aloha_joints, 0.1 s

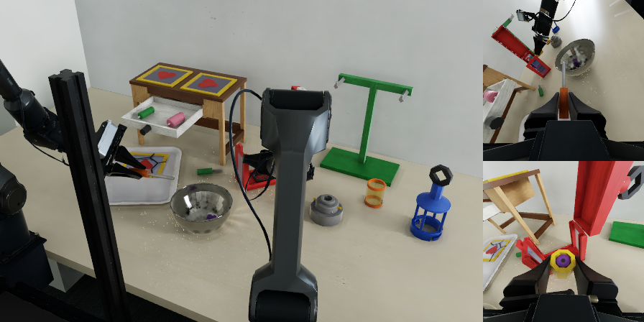R joints 22 111 -48 -27 -33 31, 438 -99 90, 72 49 -49, 44 -87 -22, 38. L joints 7 86 -18 85 -51 7, 245 153 106, 43 -73 -54, -84 -11 -53, 16. Camera -442 -448 706, 75 37 -54, 44 -90 0
[0.129, 1.499, -0.309, 1.492, -0.898, 0.121, 0.16, 0.381, 1.940, -0.845, -0.471, -0.570, 0.542, 0.38]

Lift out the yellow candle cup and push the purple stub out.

[0.104, 1.523, -0.326, 1.472, -0.889, 0.099, 0.00, 0.461, 1.846, -0.853, -0.238, -0.417, 0.621, 0.00]
